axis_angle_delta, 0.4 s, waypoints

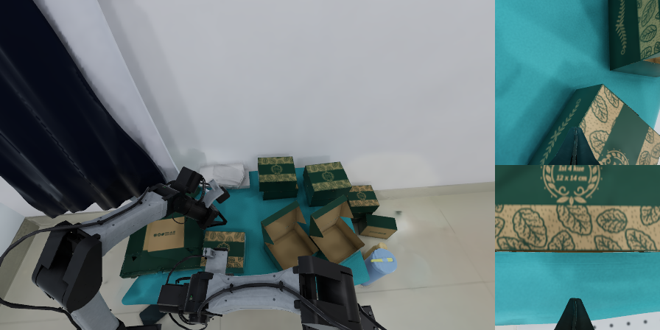R 127 25 83, 45 -6 -89, -10 -100 1, 0. L 300 11 107, -6 -67 -74, -78 -43 46, 0. Camera -46 -63 833, 62 -2 -78, -7 -100 -3

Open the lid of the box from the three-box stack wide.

right position: 0.6 0.2 -0.7; rotation: -0.22 -0.97 -0.09 2.6
left position: -0.3 0.0 -1.1; rotation: -0.16 0.99 0.03 2.7
